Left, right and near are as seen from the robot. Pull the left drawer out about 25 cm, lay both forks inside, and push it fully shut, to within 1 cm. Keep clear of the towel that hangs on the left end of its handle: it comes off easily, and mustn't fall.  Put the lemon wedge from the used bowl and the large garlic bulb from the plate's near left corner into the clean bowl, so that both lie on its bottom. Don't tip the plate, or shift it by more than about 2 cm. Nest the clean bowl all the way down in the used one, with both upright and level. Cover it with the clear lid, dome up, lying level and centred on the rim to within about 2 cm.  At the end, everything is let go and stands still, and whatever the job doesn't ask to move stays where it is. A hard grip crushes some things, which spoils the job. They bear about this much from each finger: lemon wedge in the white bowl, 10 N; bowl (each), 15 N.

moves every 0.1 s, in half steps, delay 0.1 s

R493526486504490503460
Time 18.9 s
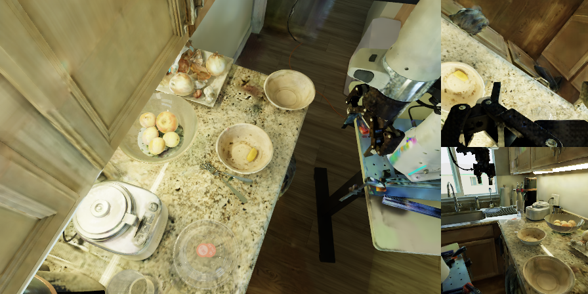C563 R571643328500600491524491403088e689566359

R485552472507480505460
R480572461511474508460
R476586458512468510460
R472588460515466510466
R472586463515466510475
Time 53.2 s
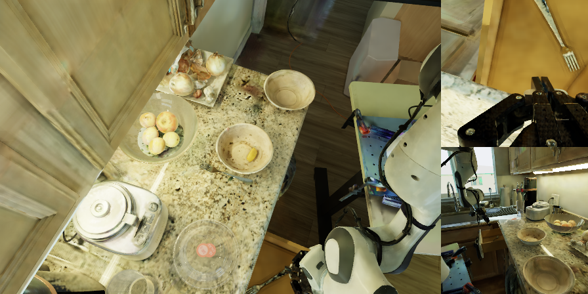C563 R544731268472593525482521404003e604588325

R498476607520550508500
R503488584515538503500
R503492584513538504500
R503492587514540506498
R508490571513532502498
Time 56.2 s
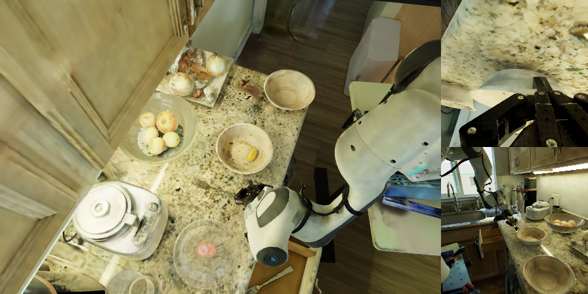C563 R519727334498568574404520479002e596597326

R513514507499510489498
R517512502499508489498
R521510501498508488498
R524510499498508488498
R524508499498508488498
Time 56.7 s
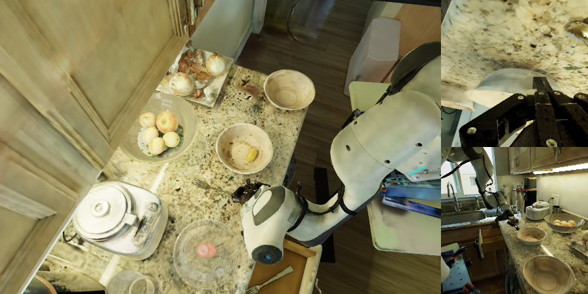C563 R518728335499567574404520480002e595599326

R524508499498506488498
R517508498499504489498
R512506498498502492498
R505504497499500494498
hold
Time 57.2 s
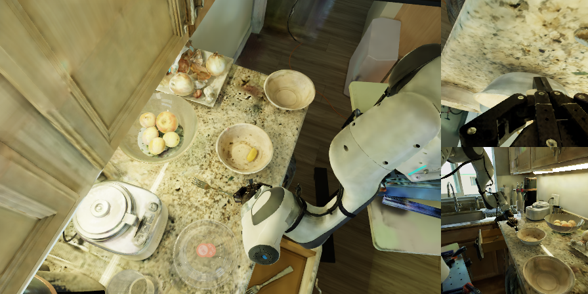C563 R521729335504567574404523484002e594600326

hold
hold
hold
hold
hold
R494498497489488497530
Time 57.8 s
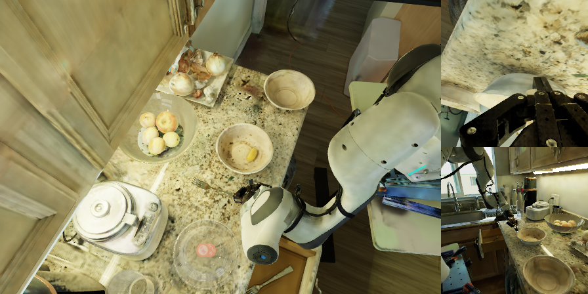C563 R521729335505568574405525483002e594600327

R485498492479478491530
R477496491471468488527
R477490494467462488518
R480486497465460489509
R484484495465458489500
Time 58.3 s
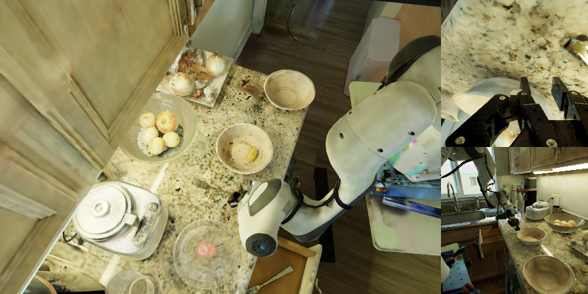C563 R516731333501577564410528467032e594598331

R487484493465456489500
R491484491465456489500
R493486490465456489500
R494488489466458486500
R496488488466460486500
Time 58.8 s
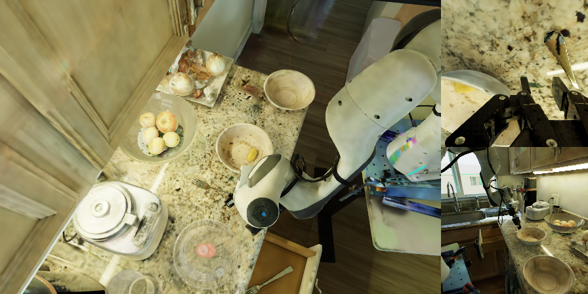C563 R510730331494589545424525440032e594592340

R495490487464460487500
R494490485464460487500
R494490485464460487500
R502490487475470491500
R502492487476474492500
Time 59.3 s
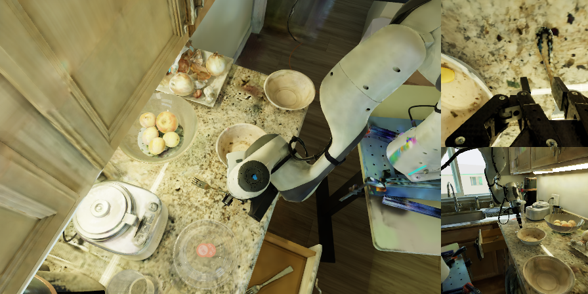C563 R505729329495597523443516419032e594590350

R502496486477474494500
R501498484477474494500
R497500486477474494500
R495504487476474492500
R492506484476474492500
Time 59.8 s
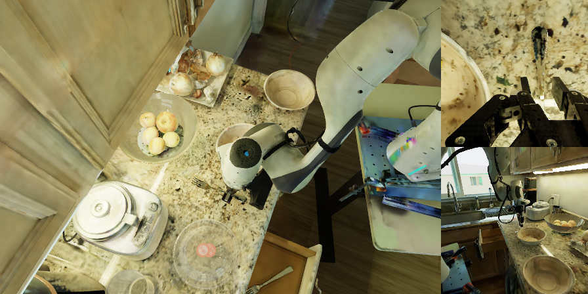C563 R504727328498600509458507410032e594590357

R491508487482482496500
R494510489490490498500
R500510491495494498500
R503508489
R503506489
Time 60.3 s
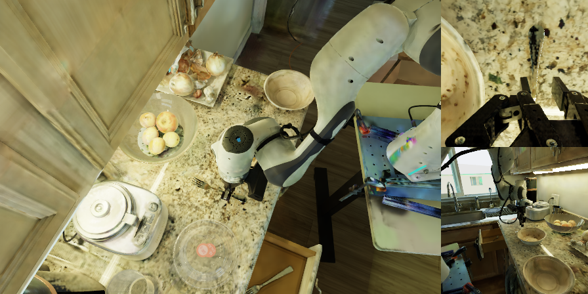C563 R502727327500600500466500406032e592592362

R503504494
R503504496
R502504499
hold
hold
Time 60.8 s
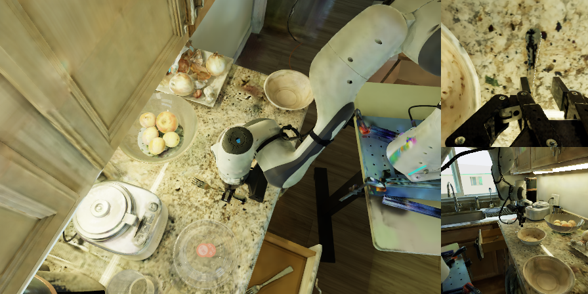C563 R503727326501600500467500406032e592593362

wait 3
R499520503
R499538503
R498550505
R497546506
R494542505
R490534503
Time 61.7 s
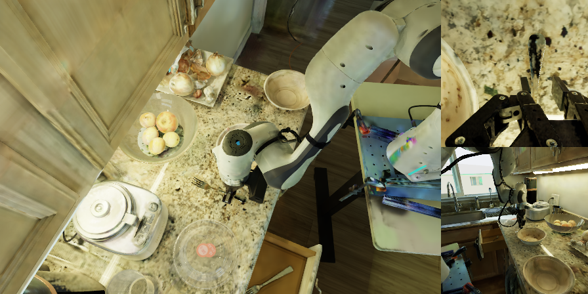C563 R504733326502600498466499406032e590596363

R490528503505498504500
R490520503505498504500
R491520505506498503500
R490520507506498503500
R490516507506498503500
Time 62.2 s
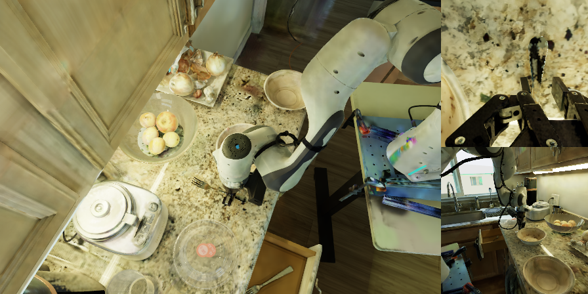C563 R504738326502600497466498406032e588598362

R490514507506498503500
R490512507505498504500
R490512507505498504500
R490514507506498503500
R493512508506498503500
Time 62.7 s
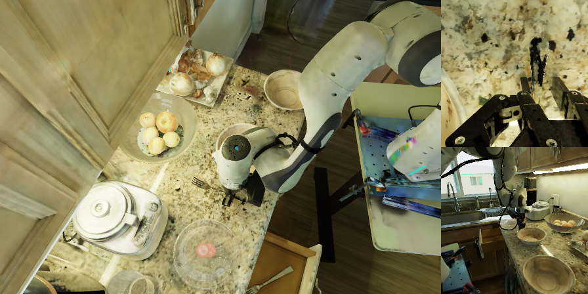C563 R504740326502600497466498406032e587599362

R493510508506498503500
R493510508506498503500
R495510507506498503500
R495510507506498503468
R495510507505500504468
R497510506504500503471
R500512504503502501481
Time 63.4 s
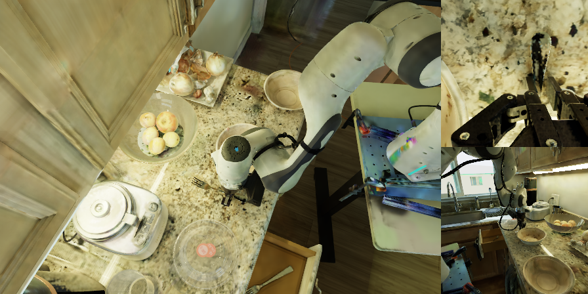C563 R503740326501600499468499405016e587600361

R503512501503502501488
R503512501502502499488
R504512503502502499488
R504512503
R504512503
R505512502
R505512502
R505512502
R505512502
R505512502
R505512502
R505512502
R505512502
R505512502
R505512502
R505464502
R505418502
R522388482502494499490
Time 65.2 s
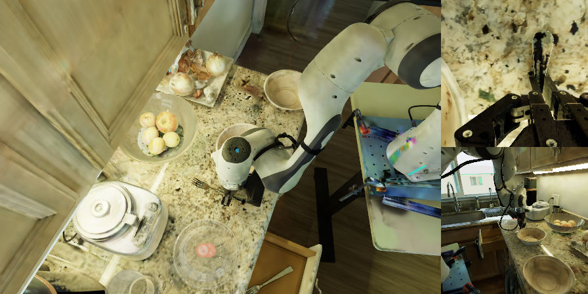C563 R502739326500600500468500405012e588599361

R545362461502486499490
R571386442502478499490
R593422436503472496490
R603456437503470496490
R585474460503476496490
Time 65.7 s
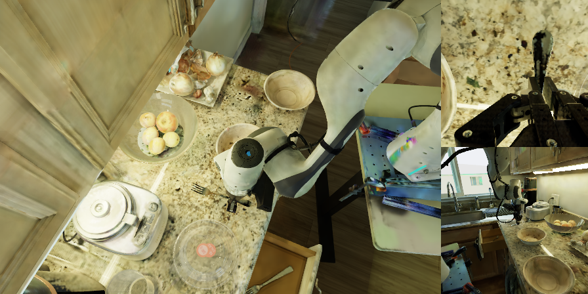C563 R506725317497600501477500403012e594590358

R576480460502476499490
R573480457504474503490
R574478448504470503490
R563476460504474503490
R564474458504474503490
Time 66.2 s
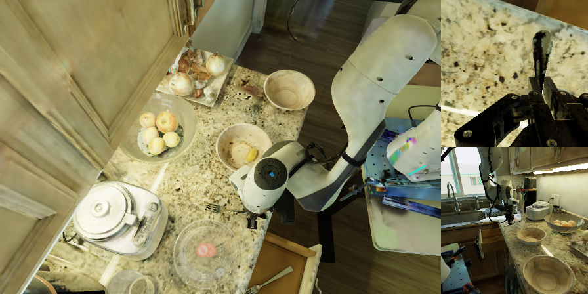C563 R518726306498600501491501400012e597586354

R564474455505472504490
R571476449505468504490
R559476462505474504490
R560476460505474504490
R562476459505474504490
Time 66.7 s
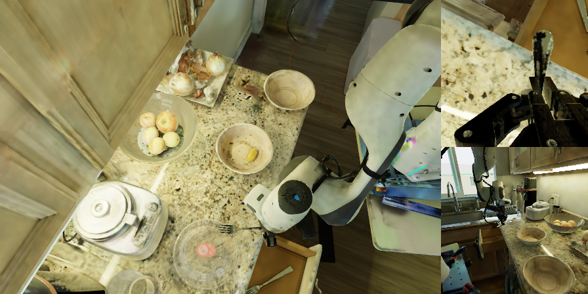C563 R528727294497600502507503400012e600584349

R569478450505470504490
R556476464505476504490
R558476460505476504490
R559476458503474505490
R566478450503472505490
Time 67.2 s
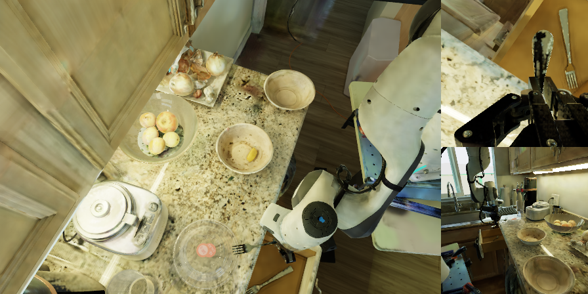C563 R538727284495600503522504403012e602583344

R553478463503478505490
R551492464505478504490
R551506464505478506490
R555518458505478504490
R544546468502484504490
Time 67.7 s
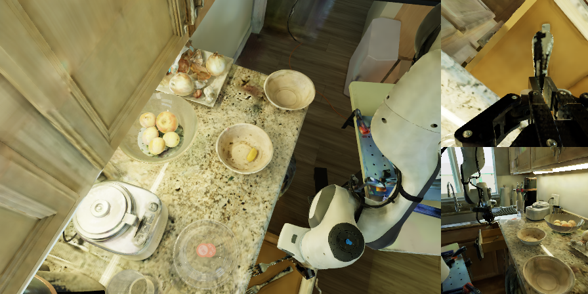C563 R548729274493600504538507408012e603583339

R530568480502490504490
R514584493
R501562497
R493564495
R487566493
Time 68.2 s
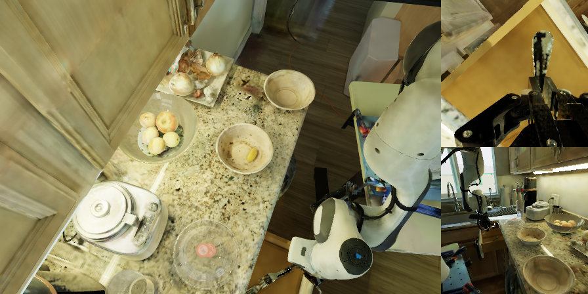C563 R555742271492600505544508411012e599590332

R485576492
R489558492
R485564492
R480566492
R477572494
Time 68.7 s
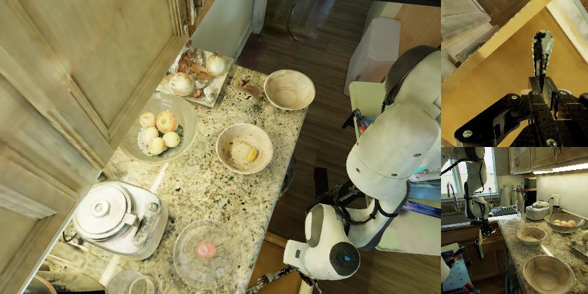C563 R555756271492600505544508411012e594600327

R462574502
R453566504
R446554505
R447542503
R454532499
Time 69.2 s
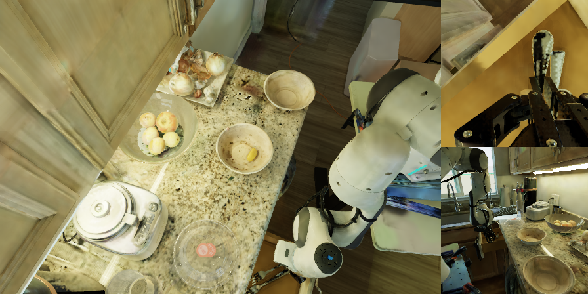C563 R550770274492599506543509410012e589611324

R462520497
R472516494
R479512495
R484510495
R484508495
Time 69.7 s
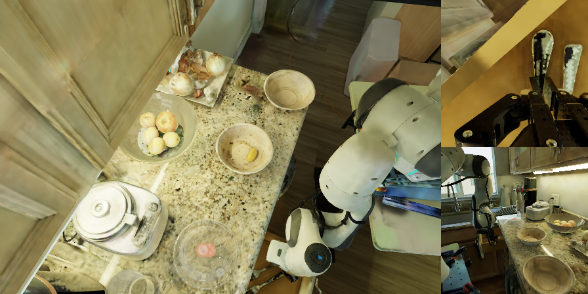C563 R546776275491599506542509410012e587617323

R486508494
R486508494
R487504493
R487498493
R487494493
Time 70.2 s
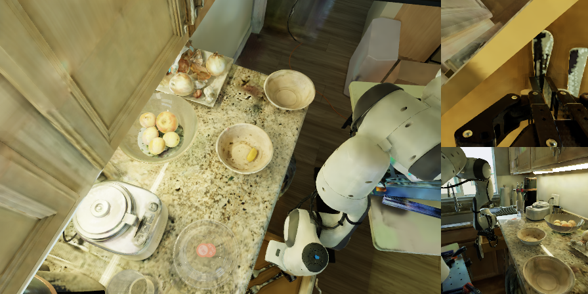C563 R546780275491599506542509410012e586620323

R487490493
R487490493
R487490493
R488490495
R491490496
R495492498
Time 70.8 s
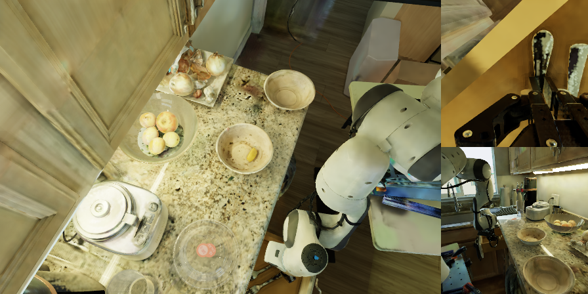C563 R545780274491599505543509410012e586621323

R497492499
R498494501
R501494502
R501494502
R501494502
R501494502
R501496502
R502496504
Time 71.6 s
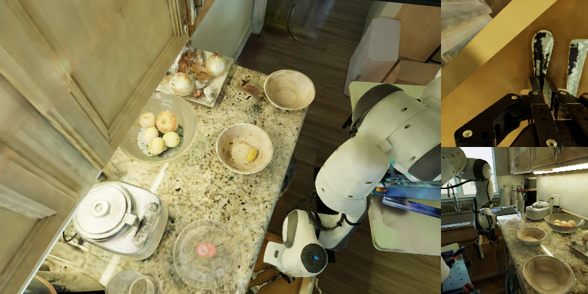C563 R544779274490599505543508410012e586621323

R504498503
R504498503
R505498504
R505498504
R505498502
R504498500
hold
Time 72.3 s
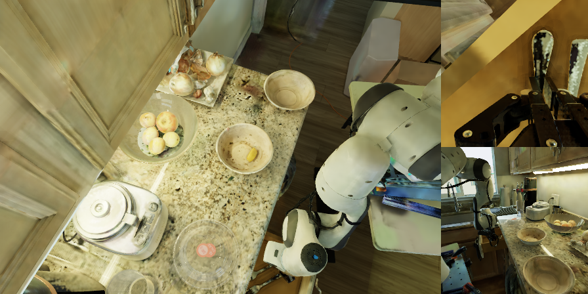C563 R544779274490599505543509410012e586620323

hold
hold
hold
R502500499499500498519
R500500500499500498519
R500500500500500500519
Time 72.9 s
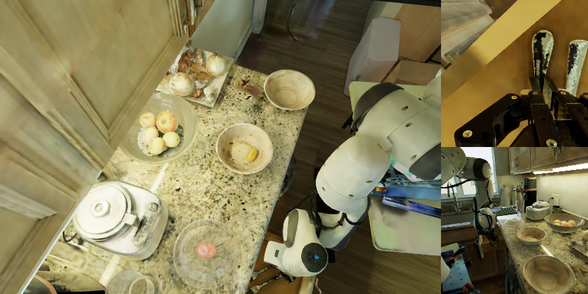C563 R544779274490599505543508410016e586620323

R499500503500500500510
R501474502
R501448502
R513404495
R528370492
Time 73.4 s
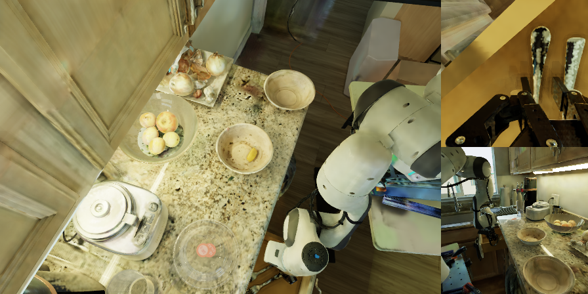C563 R544775273490599503544507410031e587617324

R546350489
R562342488504504500500
R575370483504514500473
R579402479504522500473
R578432477503528501476
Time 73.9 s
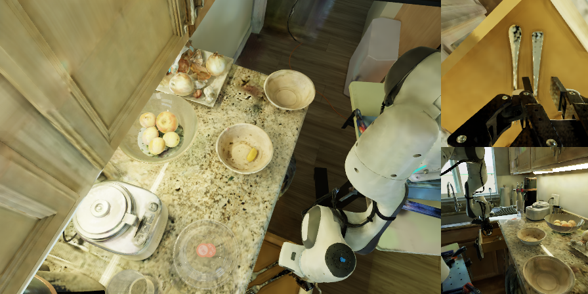C563 R552751267491600502542506409023e595598327

R579462465503538501486
R578480455501546502495
R558492460501540502500
R556496457501542502500
R554498456499546503500
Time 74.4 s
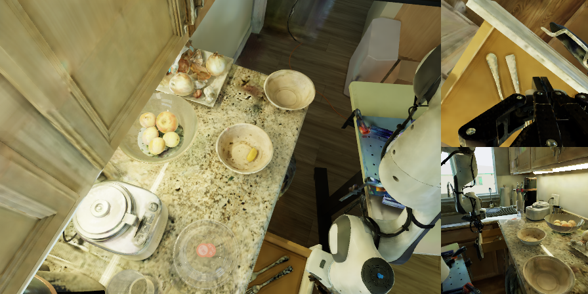C563 R567745260493600504523505403004e603590323

R541498463500540504496
R546496458500542504514
R552496453500546504500
R542496460500542504500
R547502455501542506492
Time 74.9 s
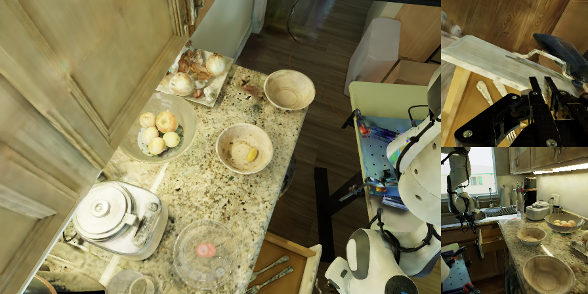C563 R579745252494600504500504400015e608590317

R549510452501546506485
R539512459500540504489
R528538463502532504500
R514566470502526504500
R506592472502524504500
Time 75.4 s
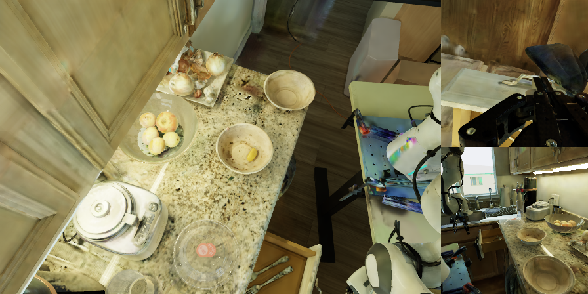C563 R589746246495600505480504402003e613591311

R499586473500518504500
R494596471497514504496
R490600472497510504514
R483610473496506505500
R484594474497504506500
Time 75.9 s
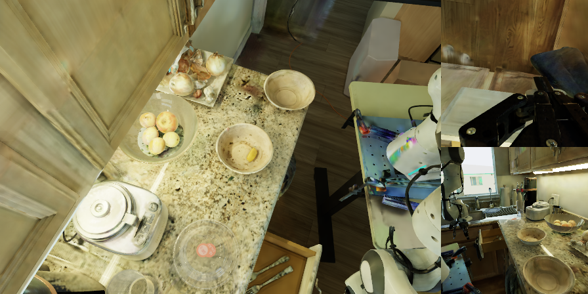C563 R592759246496600507472506404007e612600303

R474590480497504506492
R464586483497502506486
R447568489497502506489
R435552496497502506500
R425534503497500508500
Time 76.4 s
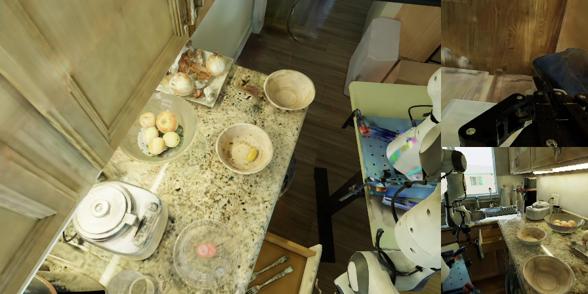C563 R589772247496600507470506405004e610610299

R420524506500498509500
R410518513502496512500
R404518519506496515496
R398516522509496518514
R385516526513496520500
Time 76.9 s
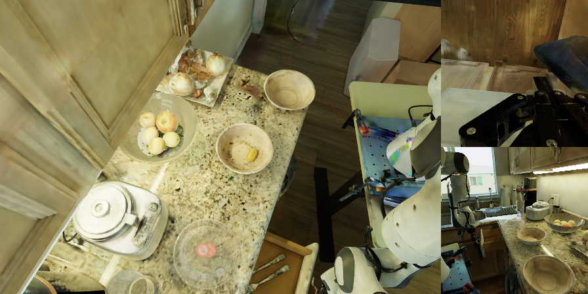C563 R578774250493599508469506405003e607612300

R378514530515496524500
R385514531517496523492
R384514533517494523486
R383514532517494523489
R388512523517494523500
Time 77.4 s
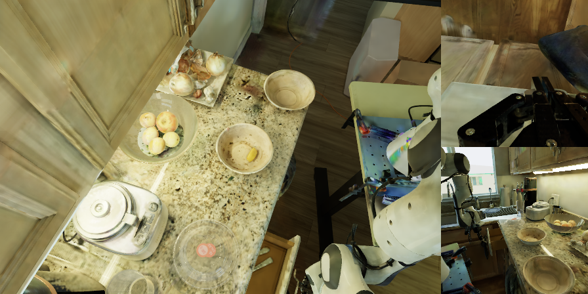C563 R563774257485598515468510406004e606614299

R384512525517494523500
R381510526517494525500
R386510524517494523500
R382510525517494525496
R384508525517494523514
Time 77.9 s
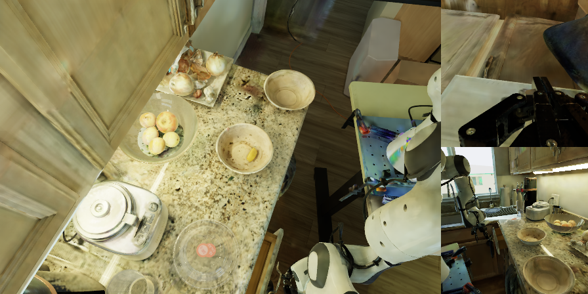C563 R548774264477595523466515407003e606618298

R388508523515492524500
R411508511512492519500
R420506510511492517492
R429506506510492515486
R437504501509492513489
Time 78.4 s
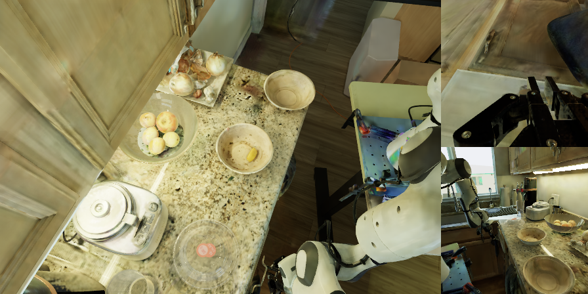C563 R536775269471591528465517408010e605622298

R438504498506492512500
R440502498506492511500
R440502498506494511500
R446502497504494512500
R446502497503494510496
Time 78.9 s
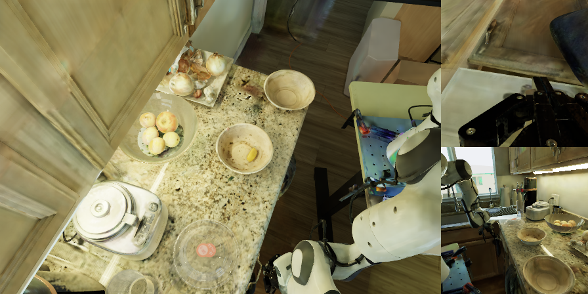C563 R532775271469590530465519408004e604623298

R446502497503494510514
R444502497503492510500
R444502496503492510500
R449502497504494507492
R455504496504494507486
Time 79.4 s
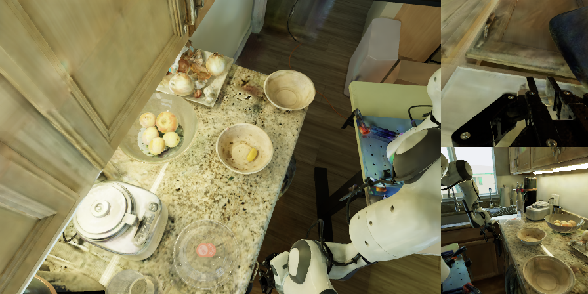C563 R529775272468590530465519408016e603624298

R459504495504494507489
R461504486502494508500
R465504485502494508500
R466502486502494508500
R468502487501494506500
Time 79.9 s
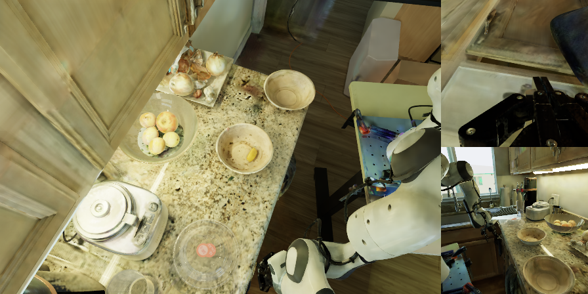C563 R527775272468590531466519408004e602625298

R473500492501496506496
R481498494500498504514
R488496499
R496496500
R500496504501500502492
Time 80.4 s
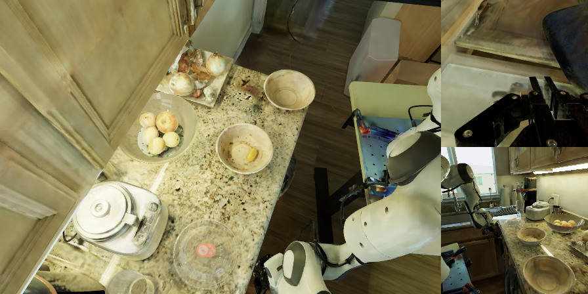C563 R523776270465589530468519407015e602628298

R502496508500502500486
R502494508500502500489
R503494505
R502494504
R502494504
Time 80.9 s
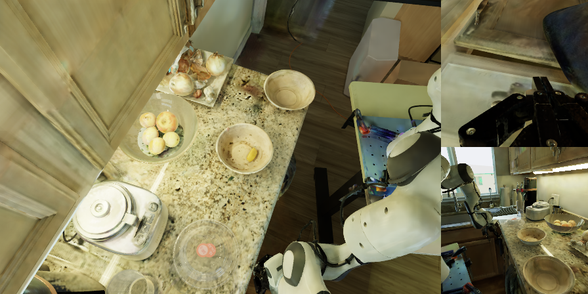C563 R523776271464588530468519407004e602628298

R531484499
R558474494
R587466489498504501496
R587470489499504498514
R591436497494516497500
R585402512489530497500
R576368528487542496492
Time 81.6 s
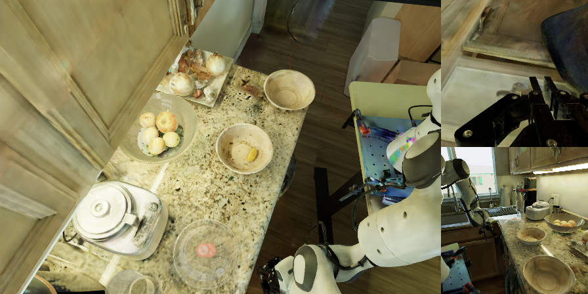C563 R530770268463588531464517408015e607620296

R575344535483548493486
R579336538482550491489
R577384530486538491500
R581390530485538490500
R582394532483542489500
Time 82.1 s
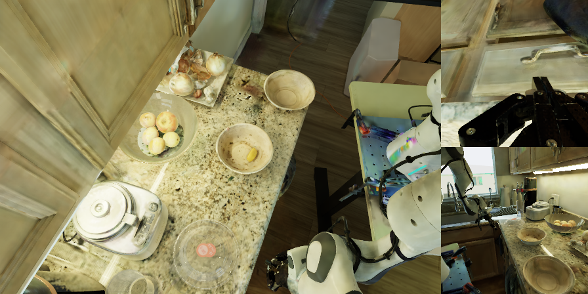C563 R532743273469589532443509419004e613598304

R580380532481548490500
R572382543479550491529
R566390553479552491529
R557422570477552491526
R546452580477550491517
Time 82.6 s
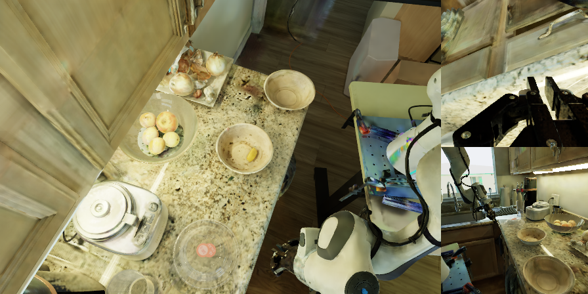C563 R536722281478593531422502438020e619582316

R542480564482538491508
R536496565482536491500
R529506564481538494500
R525508552482534496500
R517508559480536497500
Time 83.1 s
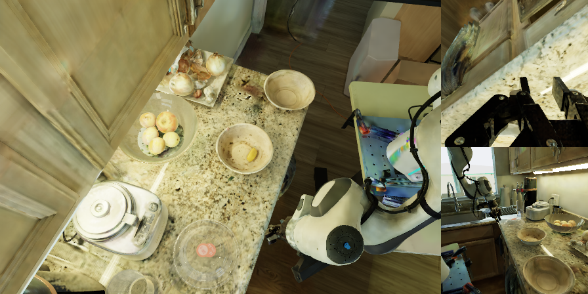C563 R536716297487595528409499459033e620576326

R515506562480538497500
R516506552480534497500
R514504556480536497500
R513504559478538498500
R513504550479534499500
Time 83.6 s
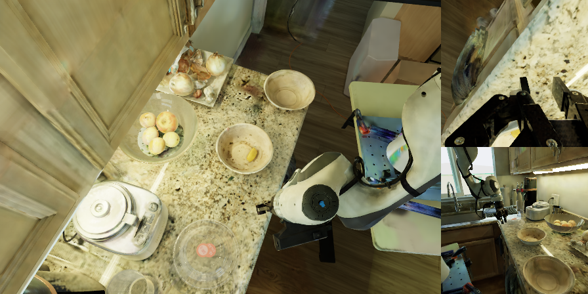C563 R533716312493597523402497480033e619574331

R508504554479534499500
R508504559479536499500
R510504549481532499500
R505502554481532499500
R503502557479532499500
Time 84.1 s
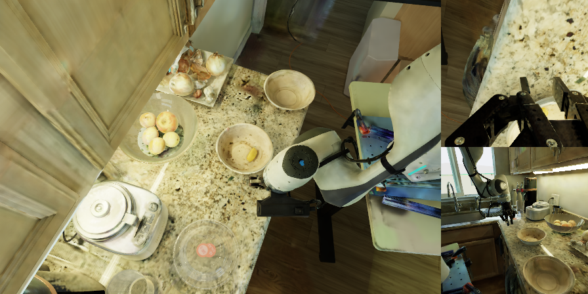C563 R530716328497598517400496504033e617573337

R503502548480528501500
R501502554480530501500
R501502558480534501500
R503502548482530500500
R498506553482528500500
